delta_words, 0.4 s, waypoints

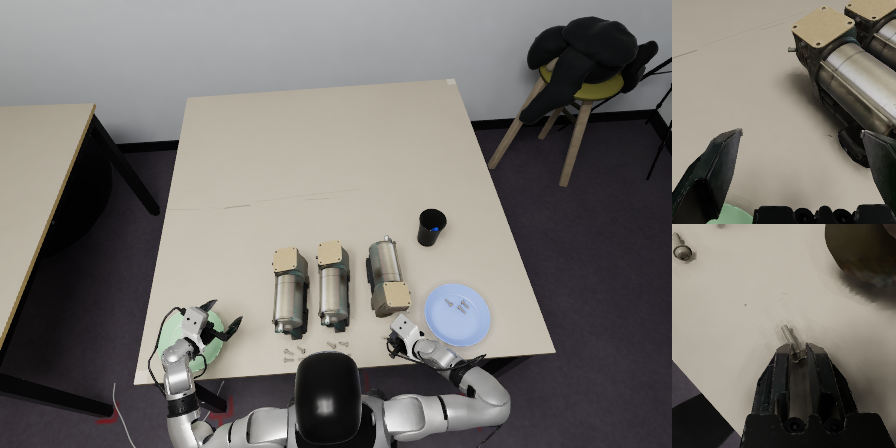R 133 1152 323, -50 74 45, 68 1 73, 9. L -301 1006 355, 49 35 80, 86 -2 -51, 81. Camera 1174, -2 85 52, 100 2 0

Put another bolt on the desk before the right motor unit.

R left 3 down 2 near 3 tipaway 0 open 15 L right 0 tipaway 0 open 1
